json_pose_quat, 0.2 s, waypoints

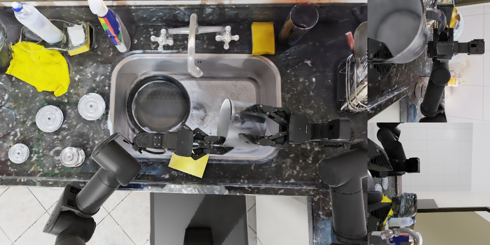R 375 -117 379, 10 98 18, 99 -10 0, 54. L 315 -90 282, -6 -98 -17, -100 6 -1, 5. Camera 291 -3 1017, 13 6 -99, 0 -100 -6
{"right": {"position": [0.375, -0.117, 0.379], "rotation": [0.514, -0.476, -0.430, -0.569], "gripper": 0.054}, "left": {"position": [0.315, -0.090, 0.282], "rotation": [0.467, 0.522, -0.561, 0.442], "gripper": 0.005}}

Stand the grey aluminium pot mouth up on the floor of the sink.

{"right": {"position": [0.376, -0.117, 0.378], "rotation": [0.514, -0.477, -0.429, -0.569], "gripper": 0.055}, "left": {"position": [0.313, -0.092, 0.283], "rotation": [0.470, 0.517, -0.563, 0.441], "gripper": 0.000}}
